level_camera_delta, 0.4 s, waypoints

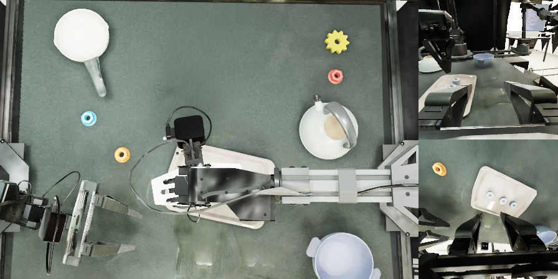R 0 744 -8, 0 100 0, 99 0 17, 40. L -120 743 -86, 97 0 -24, -24 0 -97, 50. Camera 856, 3 99 11, 100 -3 0

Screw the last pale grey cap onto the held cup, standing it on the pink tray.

R500499498500500500502 L500500500500500500501
